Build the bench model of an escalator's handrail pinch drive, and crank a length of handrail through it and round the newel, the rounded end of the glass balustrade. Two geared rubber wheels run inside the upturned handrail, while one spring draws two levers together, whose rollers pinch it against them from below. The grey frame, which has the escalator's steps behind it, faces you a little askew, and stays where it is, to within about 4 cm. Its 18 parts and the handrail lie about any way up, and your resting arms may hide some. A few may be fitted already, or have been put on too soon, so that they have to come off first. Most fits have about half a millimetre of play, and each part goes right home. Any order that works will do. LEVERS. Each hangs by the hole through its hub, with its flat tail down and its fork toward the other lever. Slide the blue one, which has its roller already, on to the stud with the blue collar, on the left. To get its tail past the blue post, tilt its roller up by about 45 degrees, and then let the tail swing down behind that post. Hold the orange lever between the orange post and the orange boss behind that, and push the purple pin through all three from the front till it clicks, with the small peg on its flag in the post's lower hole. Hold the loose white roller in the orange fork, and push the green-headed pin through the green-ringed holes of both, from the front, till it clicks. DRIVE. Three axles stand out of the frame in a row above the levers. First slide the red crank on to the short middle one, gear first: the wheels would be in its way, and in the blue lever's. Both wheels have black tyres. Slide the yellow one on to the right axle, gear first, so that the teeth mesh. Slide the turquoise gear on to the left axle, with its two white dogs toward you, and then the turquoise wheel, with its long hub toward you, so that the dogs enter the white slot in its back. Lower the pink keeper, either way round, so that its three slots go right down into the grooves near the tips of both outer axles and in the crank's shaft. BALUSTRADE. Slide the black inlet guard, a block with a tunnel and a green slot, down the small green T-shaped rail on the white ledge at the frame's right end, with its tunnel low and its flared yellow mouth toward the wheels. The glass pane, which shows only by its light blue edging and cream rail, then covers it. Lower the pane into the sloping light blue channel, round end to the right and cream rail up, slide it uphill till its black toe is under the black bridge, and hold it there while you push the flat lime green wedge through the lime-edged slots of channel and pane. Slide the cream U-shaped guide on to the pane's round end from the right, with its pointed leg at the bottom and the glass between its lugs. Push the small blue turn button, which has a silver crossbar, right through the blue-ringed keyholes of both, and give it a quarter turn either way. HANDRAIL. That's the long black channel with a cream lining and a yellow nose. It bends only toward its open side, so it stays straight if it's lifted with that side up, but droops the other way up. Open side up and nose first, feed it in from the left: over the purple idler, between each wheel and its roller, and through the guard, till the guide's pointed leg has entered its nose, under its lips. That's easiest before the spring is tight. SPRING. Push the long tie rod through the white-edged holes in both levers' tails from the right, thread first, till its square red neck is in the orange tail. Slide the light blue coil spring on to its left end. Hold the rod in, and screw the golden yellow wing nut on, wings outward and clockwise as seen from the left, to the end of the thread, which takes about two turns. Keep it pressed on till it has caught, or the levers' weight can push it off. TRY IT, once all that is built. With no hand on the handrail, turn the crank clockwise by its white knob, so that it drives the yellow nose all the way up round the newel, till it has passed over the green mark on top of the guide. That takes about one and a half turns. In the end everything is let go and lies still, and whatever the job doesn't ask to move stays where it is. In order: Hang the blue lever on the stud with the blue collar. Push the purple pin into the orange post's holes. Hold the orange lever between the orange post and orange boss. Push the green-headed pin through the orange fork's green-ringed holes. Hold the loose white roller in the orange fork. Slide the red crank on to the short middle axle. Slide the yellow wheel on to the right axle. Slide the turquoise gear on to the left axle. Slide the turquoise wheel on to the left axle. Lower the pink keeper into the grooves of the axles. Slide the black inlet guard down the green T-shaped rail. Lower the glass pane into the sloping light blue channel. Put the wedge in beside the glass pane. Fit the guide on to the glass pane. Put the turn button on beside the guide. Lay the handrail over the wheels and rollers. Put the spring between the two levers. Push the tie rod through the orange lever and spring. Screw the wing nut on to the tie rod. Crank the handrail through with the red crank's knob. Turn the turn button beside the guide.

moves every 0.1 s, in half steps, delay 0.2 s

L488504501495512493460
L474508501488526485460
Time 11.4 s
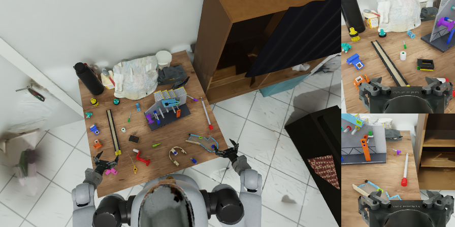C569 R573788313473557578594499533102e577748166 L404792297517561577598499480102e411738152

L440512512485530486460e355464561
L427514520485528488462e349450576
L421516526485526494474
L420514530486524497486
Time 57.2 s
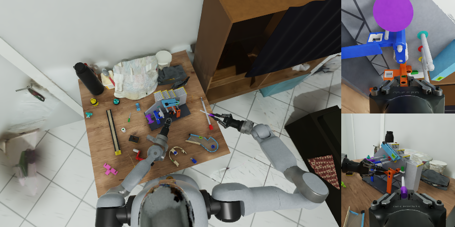C569 R557774351416528547546489588014e635708239 L499790363534512593515401507016e413782223

L506498497
L508494499
L510490501e492498515
L508488501e490496517
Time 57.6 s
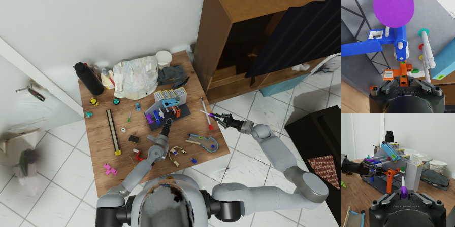C569 R557774351416528547546489588014e635708239 L500790363534512593515401507016e413782224

L510488501
L508490503
L508492503
L508490503
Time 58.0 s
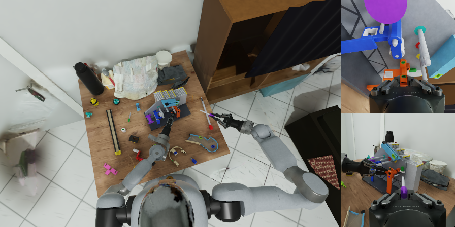C569 R557774351416528547546489588014e635708239 L501788364534512593515401507016e412781226

L508488503
L508488503e492498517
L506492503e490496515
L502496500
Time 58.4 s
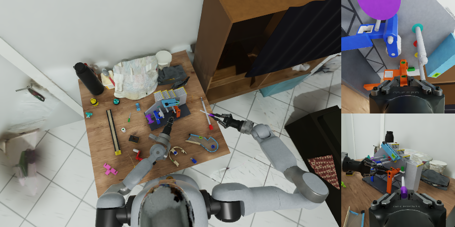C569 R557774351416528547546489588014e635708239 L503787364534512593515401507016e413782227

hold
hold
R470498495501512508490
R443498492502524514490
R420510475498524516490
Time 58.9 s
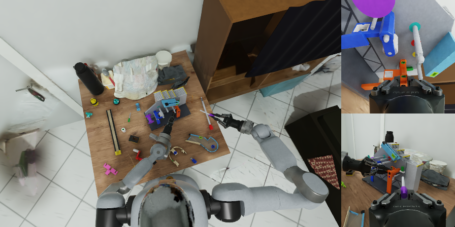C569 R556774352417527549548488587014e635708239 L503786365534512593515401507016e412781229

R420516475498526516490
R422520478499528514490
R420526475495528512490
R448514482495516508490
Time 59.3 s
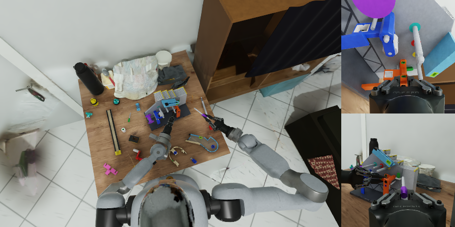C569 R542776350429518568568493573014e635709238 L503786365534512593515401507016e412781229

R448514482495516506490
R449524490496528504490
R446518480493516505490
R454516481494514503490e485558488
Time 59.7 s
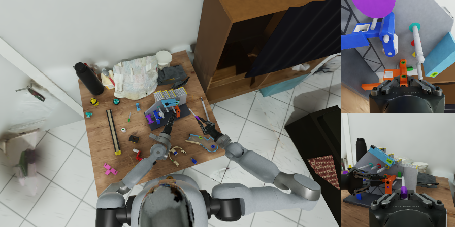C569 R534779349439517577578497562014e634716238 L503786365534512593515401507016e412781229

R467518492494520497490e479566486
R456518483492518501490
R473506491496510502490
R477504493498508502490
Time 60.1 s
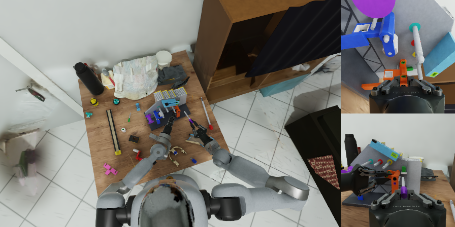C569 R524784346451522585587500550014e630730237 L503786365534512593515401507016e412781229

R480508496496508498490
R475508493496506500490
R482502498498506500490
R484502498498506500490
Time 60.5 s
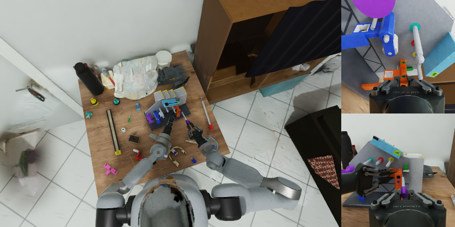C569 R521786345455524586589501546014e627736236 L503786365534512593515401507016e412781229

R486502499
R486502497498504500490
R490504499498506498490
R486500499
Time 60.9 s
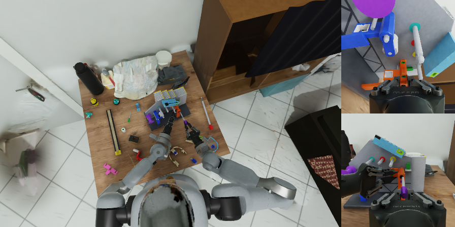C569 R518786345459525587590501543014e625741236 L503786365534512593515401507016e412781229

R492500499
hold
hold
hold
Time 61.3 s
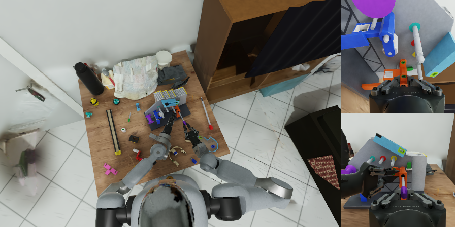C569 R516787344460526588591501541014e623744236 L503786365534512593515401507016e412781229

R500500502
R500498504
R497500508
R495500512
R495500513
R495500513
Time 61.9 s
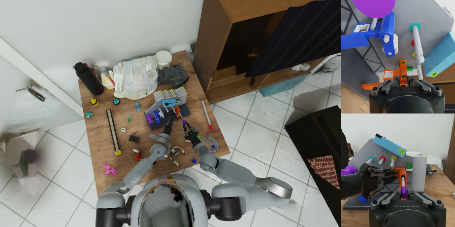C569 R516786345460526588591500541014e623745237 L503786365534512593515401507016e412781229

R497500510
R497500510
R497500510
R497502508
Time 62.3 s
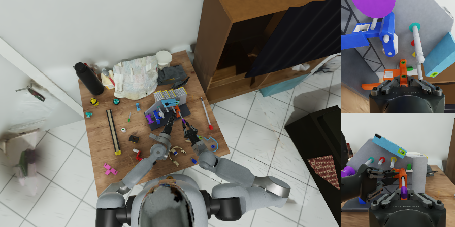C569 R515786347461526588591500541014e622746238 L503786365534512593515401507016e412781229

R498502504
hold
hold
hold
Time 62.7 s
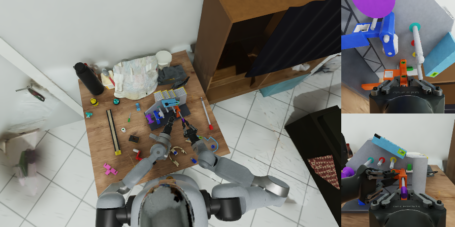C569 R515786349461526588591500541014e621748239 L503786365534512593515401507016e412781229

R494500515
R487500529
R484500537
R484500535
R491500523
R492500517
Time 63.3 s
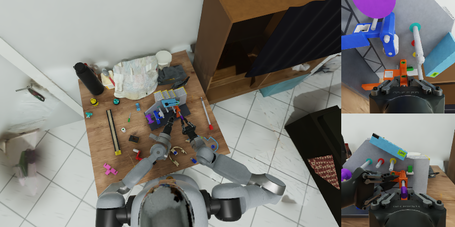C569 R512786354461526588591500541014e618751241 L503786365534512593515401507016e412781229

R492500517
R492500519
R494500515
R495500510
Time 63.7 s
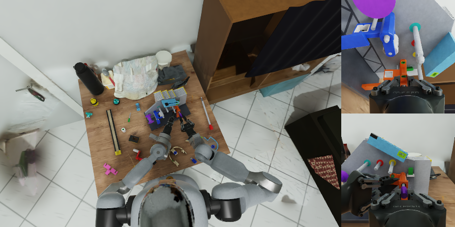C569 R511786358461526588591500541014e616753243 L503786365534512593515401507016e412781229

R497500508
R497500508
R497500508
R495500510
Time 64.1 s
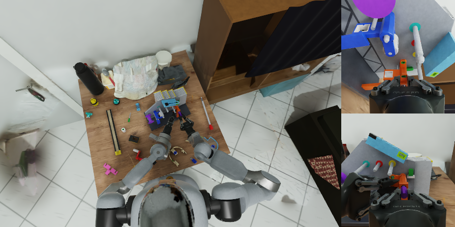C569 R510786360460526588591500541014e615755245 L503786365534512593515401507016e412781229

R495500510e490512499
R495500508
R497500506
R497500506
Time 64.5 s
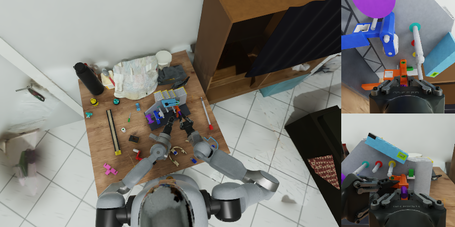C569 R509786361461526588591500541014e614756245 L503786365534512593515401507016e412781229

R497500506
R497500506
R497500506
R497500506
R497500506
R497500506
R497500506
R497500506
R497500506
R497500506
R497500506
R497500506500500498515 L500500500500500500514
R497500506500500498515 L500500500500500500510
R497498506500500500513 L500500500500500500508
R502498504500500500505
